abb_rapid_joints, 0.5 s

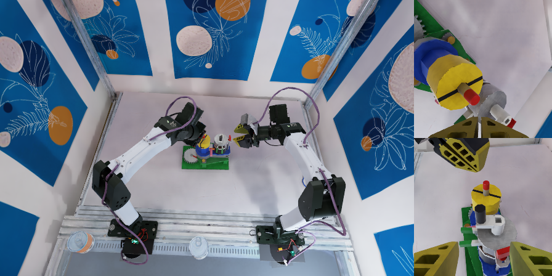R joints 10 89 78 -45 -58 -51, 330 -106 258, 13 89 -43, 99 -15 0, 38. L joints -38 94 92 -51 0 -90, 341 42 240, 47 -37 -80, 64 -49 60, 0. Camera -165 18 991, 55 0 -84, 4 -100 3
T_ROB_R: MoveAbsJ [10.4,88.6,78.1,-44.5,-58.3,-51.0], vmax, fine, tool0;
T_ROB_R: g_MoveTo 38.4;
T_ROB_L: MoveAbsJ [-37.6,93.6,92.0,-50.6,0.1,-90.5], vmax, fine, tool0;
T_ROB_L: g_MoveTo 0.0;

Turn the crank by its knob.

T_ROB_R: MoveAbsJ [10.4,89.0,78.1,-44.6,-58.0,-50.8], vmax, fine, tool0;
T_ROB_R: g_MoveTo 38.6;
T_ROB_L: MoveAbsJ [-37.5,90.2,94.0,-48.9,0.2,-90.3], vmax, fine, tool0;
